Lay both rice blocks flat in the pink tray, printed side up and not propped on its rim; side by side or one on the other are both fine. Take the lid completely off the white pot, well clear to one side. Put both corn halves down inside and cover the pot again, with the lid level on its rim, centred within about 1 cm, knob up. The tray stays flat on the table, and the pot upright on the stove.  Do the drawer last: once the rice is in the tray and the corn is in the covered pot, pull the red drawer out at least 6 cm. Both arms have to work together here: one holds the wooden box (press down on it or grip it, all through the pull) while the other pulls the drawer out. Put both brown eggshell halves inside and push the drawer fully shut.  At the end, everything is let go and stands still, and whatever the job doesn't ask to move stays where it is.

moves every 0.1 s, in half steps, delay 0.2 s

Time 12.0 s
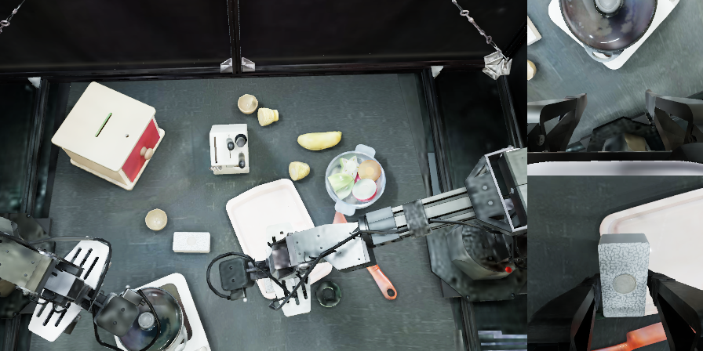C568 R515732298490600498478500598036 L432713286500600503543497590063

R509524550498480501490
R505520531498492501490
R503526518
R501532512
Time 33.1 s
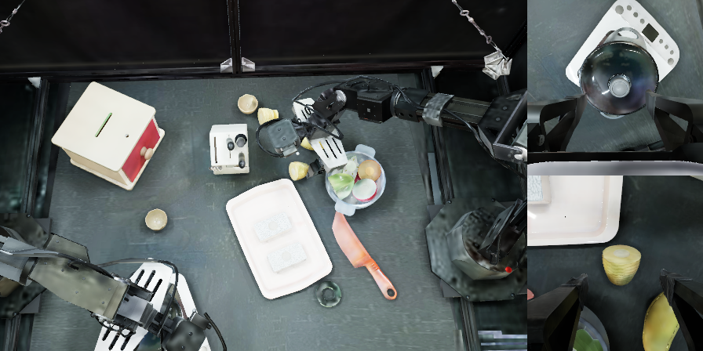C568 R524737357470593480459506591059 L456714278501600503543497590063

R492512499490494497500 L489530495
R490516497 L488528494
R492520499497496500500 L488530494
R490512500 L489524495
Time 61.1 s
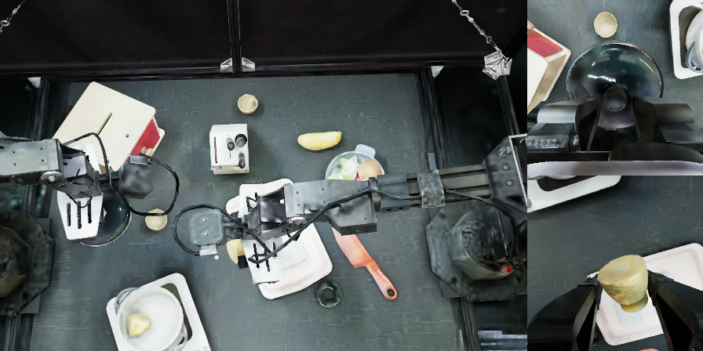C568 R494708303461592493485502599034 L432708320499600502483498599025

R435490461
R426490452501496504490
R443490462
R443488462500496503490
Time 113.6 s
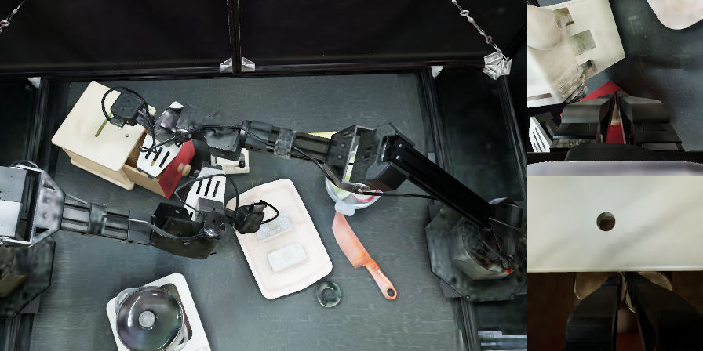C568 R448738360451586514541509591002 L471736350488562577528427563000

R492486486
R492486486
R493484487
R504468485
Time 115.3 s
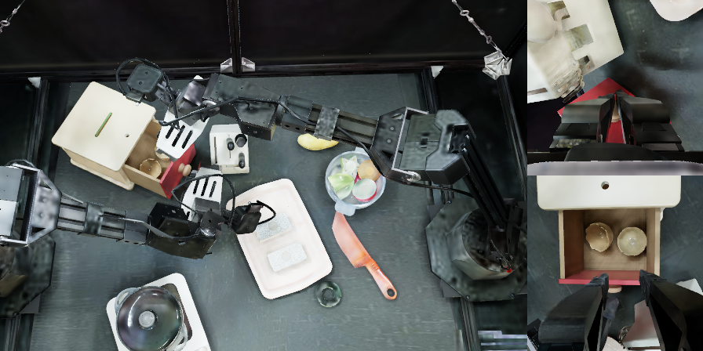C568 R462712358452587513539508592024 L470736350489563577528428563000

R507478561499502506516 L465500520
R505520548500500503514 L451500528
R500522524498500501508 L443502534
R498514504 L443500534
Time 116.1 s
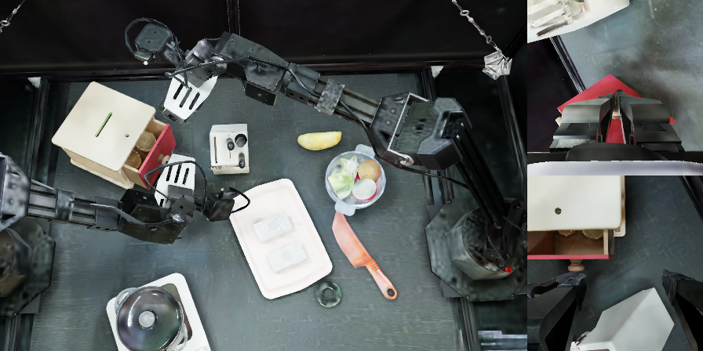C568 R465707373450586514540508591062 L457736356489563577528427563000

R498492494 L473504517
R498494494 L476504515
R498494494 L479504512
R498492494 L478502514
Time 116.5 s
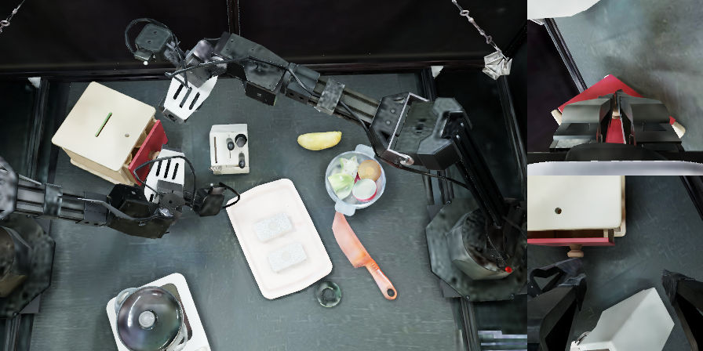C568 R465707373451586514540508591062 L453735358490562577528427563000

R498494494 L481504511
R498492494 L483504510
R498492494 L481504511
R498494494 L479506512
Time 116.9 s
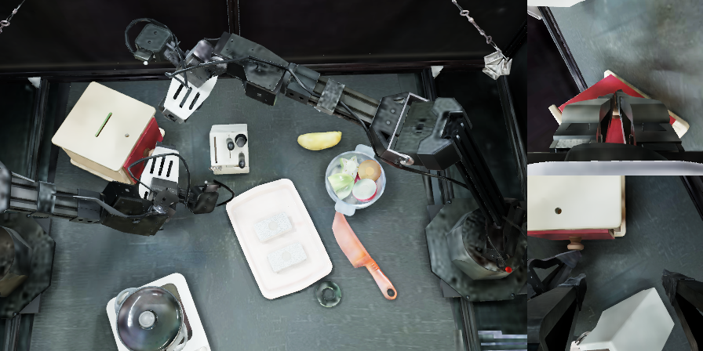C568 R465707373451586514540508591062 L450735359490562577528427562000

R498494494 L483506510
R499496496 L489504508
R499494496 L490504507
R499494498 L490504507
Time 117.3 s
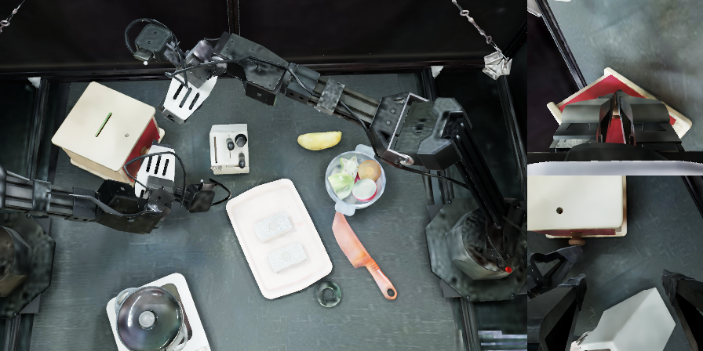C568 R465707373450586513540509591062 L449735360490562578528427562000

R500496497 L490504507
R499496496 L490504507
R500496497 L490504507
R500496497 L490504507
R500496497 L489504505
R499496496 L490504507
R500496497 L491504504
R499496496 L494504505
R500496497 L494506502
R500496497 L494504505
R500496497 L494506502
R499494498 L494506502
R500496497 L494504502
R500494497 L492504503
R500496497 L494506502
R500496497 L494506502
R500494497 L494504502
R500496497 L509492491
R500494497 L526478481
R499494496 L515468459501500502514
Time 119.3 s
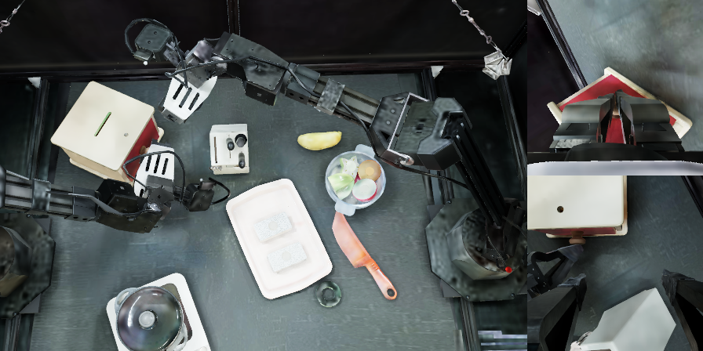C568 R465707373450586513540509591062 L448735360489562577528427562000

R500494497 L502464437500502500513
R500494497 L496468436500504497510
R500496497 L480472438499504498515
R500494497 L466476436500504500514
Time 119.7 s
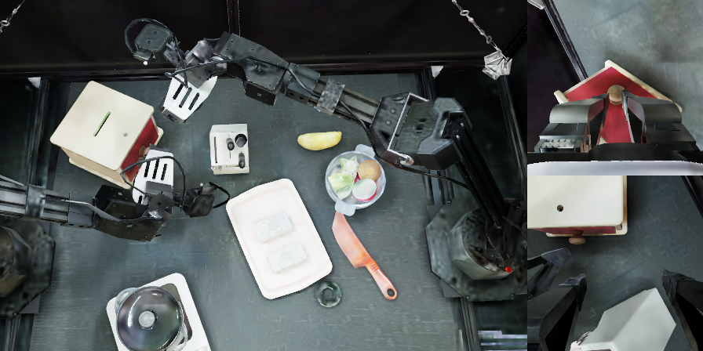C568 R465707373450586513540509591062 L448731356486562577527427563012

R500494497 L468478442500504500508
R500494497 L467478437500504500515
R500496497 L463476435500504500515
R500496497 L468480442498504501508
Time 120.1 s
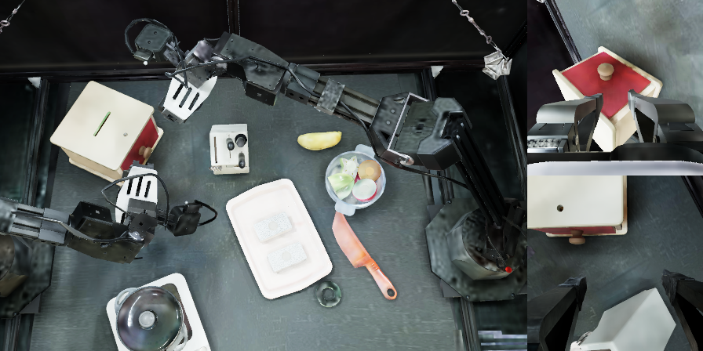C568 R465707373450586513540509591062 L442726345487562578527427563029

R500494497 L470482445498504501515
R500494497 L471484449500502500514
R500494497 L475484454500502500508
R500494497 L478488459
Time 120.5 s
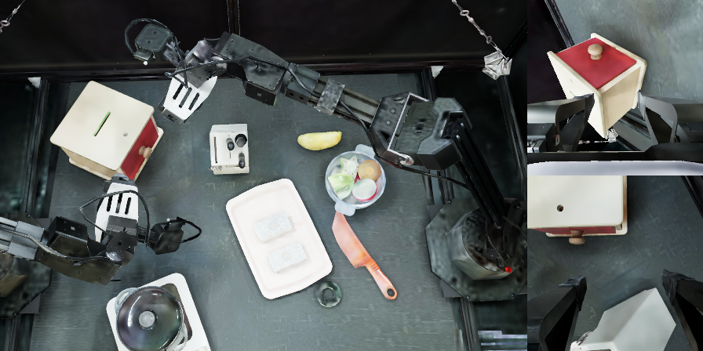C568 R465707373450586513540509591062 L436722336487562577527427563050

R500494497 L486492471
R500494497 L491494474500504500509
R499492498 L491496477501504502509
R499494498 L492498479501504502505
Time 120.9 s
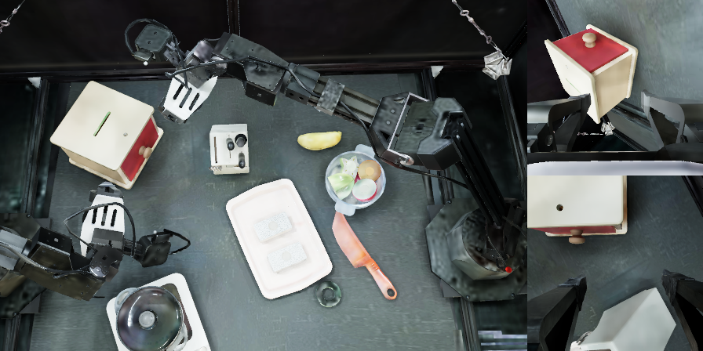C568 R465707373450586513540509591062 L432719330487562577526427563056

R499496498 L495498479
R499496498 L495498479
R499496498 L495498479
L494498482
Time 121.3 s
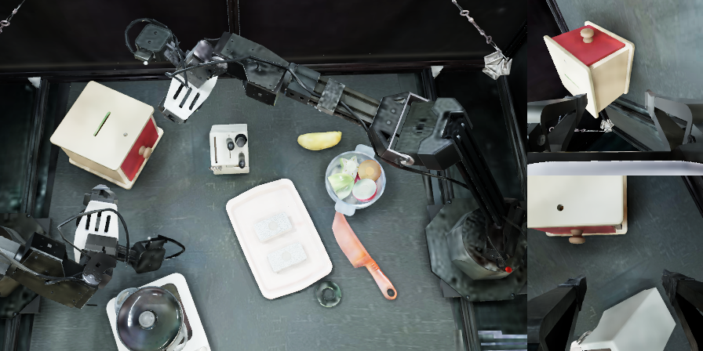C568 R465707373450586513540509591062 L430718328487562577527427563062

L498498487
L501500492
R499496498 L503502493
R499496498 L503504493
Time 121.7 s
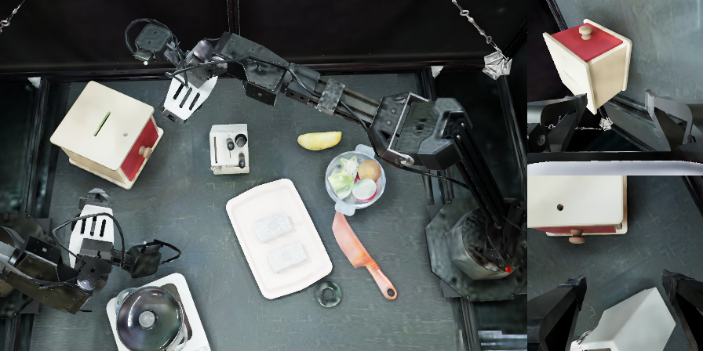C568 R465707373450586513540509591062 L429717326487562577527427563062

L503504493
L504502492
L504502492
L504502492
L505502494
L505504494
L504502495
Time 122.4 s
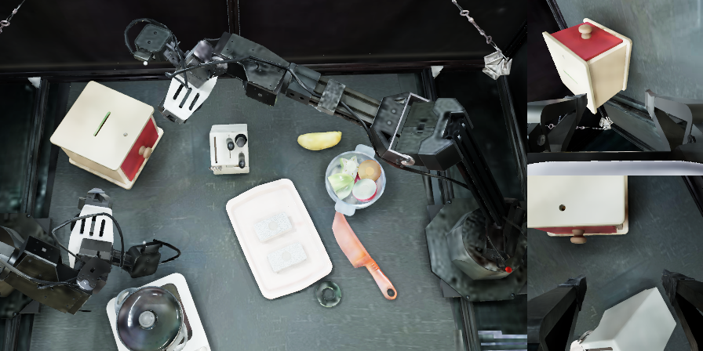C568 R465706373450586513540509591062 L429717326487562577527427563062

L504502495
L504502495
L504502495
L504502495
L502504496
L503502498
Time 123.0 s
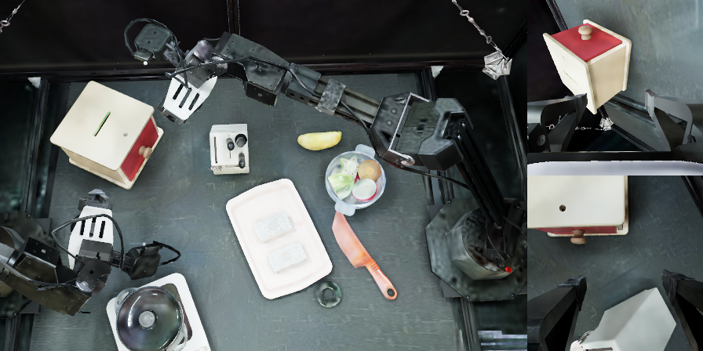C568 R465706373450585513540509591062 L429717325488562577527427563062

hold
hold
hold
hold
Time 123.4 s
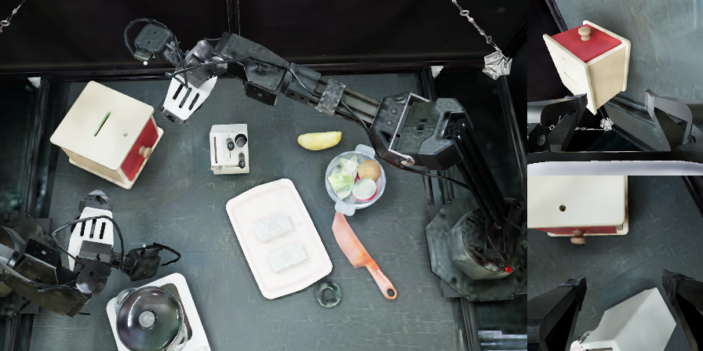C568 R465706373450585513540509591062 L429717325488562578528427562062

hold
hold
hold
hold
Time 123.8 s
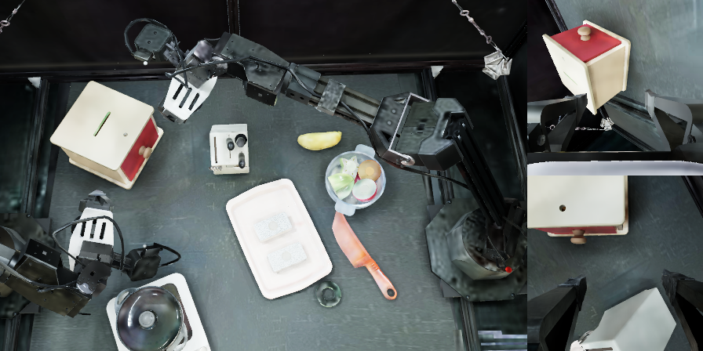C568 R465706373450585513540509591062 L429717325488562578528427562062

done
